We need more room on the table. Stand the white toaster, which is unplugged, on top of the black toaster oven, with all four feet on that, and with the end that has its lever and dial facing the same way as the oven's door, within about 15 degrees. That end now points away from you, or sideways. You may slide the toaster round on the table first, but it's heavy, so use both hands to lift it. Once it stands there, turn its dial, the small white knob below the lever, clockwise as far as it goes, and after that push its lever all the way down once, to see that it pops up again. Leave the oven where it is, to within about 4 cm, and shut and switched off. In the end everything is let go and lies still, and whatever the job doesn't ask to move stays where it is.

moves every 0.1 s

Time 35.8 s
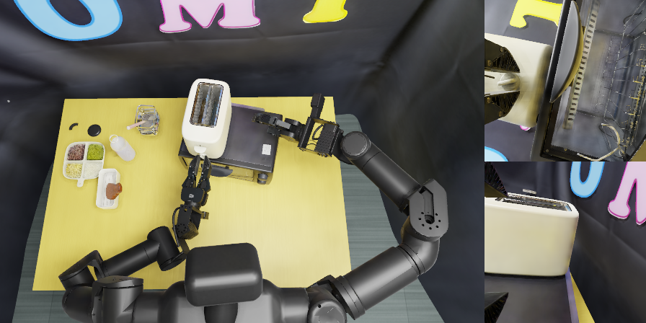C571 R512760374419542542547588504108e607707279 L469782353517499599404521517024e386771246

L500499501501500500514
L500499501501500500512
L500501501500500500509
hold
hold
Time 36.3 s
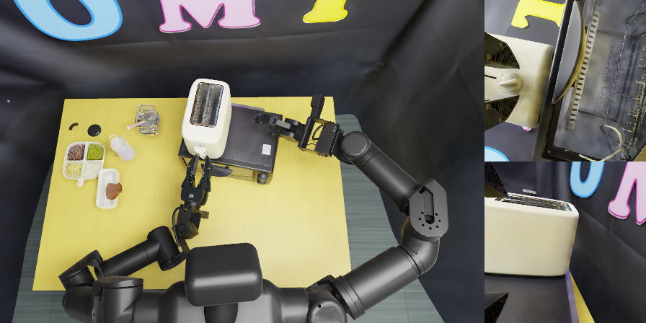C571 R512760374419542542547588504108e607707279 L469782353517498599404521517035e386771246

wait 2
L497499485
L494497470
L497500476
L500487487
L500470493
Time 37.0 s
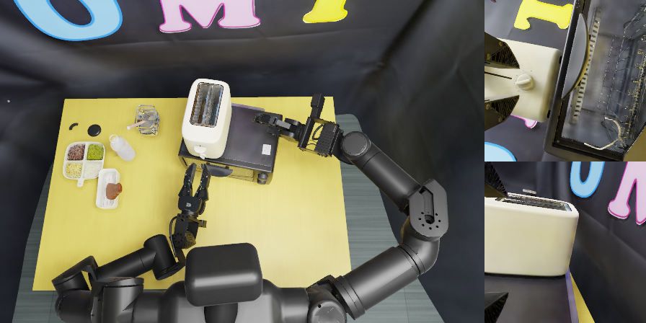C571 R512760374419542542547588504108e607707279 L467780345517499599404521517035e382768242

L500459495501501500483
L500458497501501500483
L500458498501500500478
L500457498501500500486e495493505
L502466511501500500490e501500509
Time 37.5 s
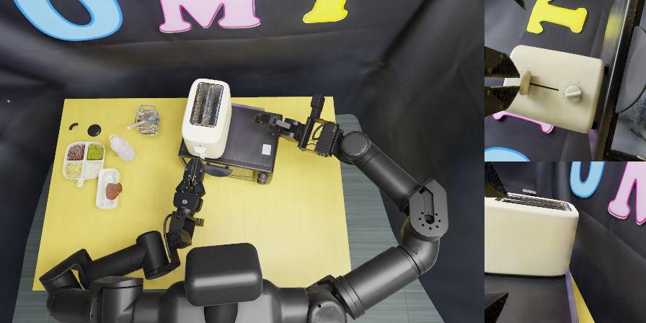C571 R512760374419542542547588504108e607707279 L467760344517499598404521517011e378763245

L504476523
L504499522
L502516516
L501521508
L501520502
